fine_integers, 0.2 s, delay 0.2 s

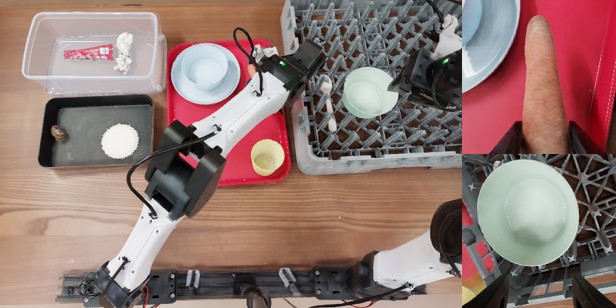R 360 -313 222, 22 17 -96, -36 -90 -24, 44. L 449 -55 68, 47 15 -87, 24 -97 -4, 32. Camera 63 31 783, 30 -1 -95, -2 -100 0
36020,-31278,22230,-28573,5728,-2773,4361,44950,-5473,6843,-29287,-3367,-7604,3169

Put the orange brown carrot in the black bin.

35601,-31058,22919,-28688,5644,-2916,4434,45143,-5290,9245,-29532,-3347,-7669,0
